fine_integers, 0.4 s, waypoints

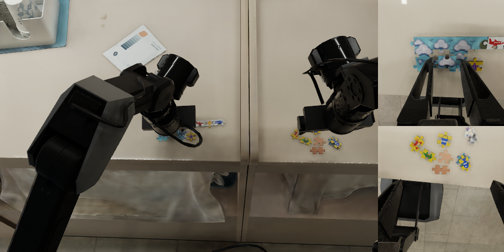R 399 -178 88, 20 3 -98, 13 -99 0, 91. L 421 124 26, 20 1 -98, 8 -100 0, 27. Camera 18 -7 862, 44 11 -89, 7 -99 -8
39939,-17761,8831,-31050,-1949,-3150,9140,42121,12431,2587,-31202,-1196,-3178,2683

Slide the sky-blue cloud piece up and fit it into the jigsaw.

39943,-17761,8832,-31049,-1956,-3165,9140,42137,12713,2154,-31192,-1206,-3198,2210
